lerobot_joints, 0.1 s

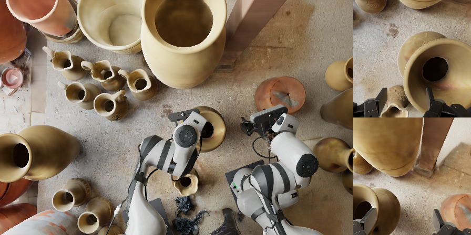R joints -5 -63 -5 -159 0 124 -9, 352 -355 592, 49 0 -87, 0 -100 0, 89. L joints -16 -5 -29 -118 -7 114 -34, 365 -89 499, -2 -6 -100, -14 -99 7, 65. Camera 410 -59 1612, 4 0 -100, -35 -94 -1
{"right_j1.pos": -5.1, "right_j2.pos": -63.4, "right_j3.pos": -5.0, "right_j4.pos": -159.0, "right_j5.pos": 0.2, "right_j6.pos": 124.3, "right_j7.pos": -8.9, "right_grip.pos": 99, "left_j1.pos": -15.6, "left_j2.pos": -4.9, "left_j3.pos": -29.1, "left_j4.pos": -118.1, "left_j5.pos": -6.7, "left_j6.pos": 114.4, "left_j7.pos": -34.0, "left_grip.pos": 73}

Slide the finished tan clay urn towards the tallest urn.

{"right_j1.pos": -5.1, "right_j2.pos": -63.4, "right_j3.pos": -5.0, "right_j4.pos": -159.0, "right_j5.pos": 0.2, "right_j6.pos": 124.3, "right_j7.pos": -8.9, "right_grip.pos": 100, "left_j1.pos": -15.8, "left_j2.pos": -4.5, "left_j3.pos": -29.6, "left_j4.pos": -118.9, "left_j5.pos": -5.3, "left_j6.pos": 116.0, "left_j7.pos": -35.1, "left_grip.pos": 73}
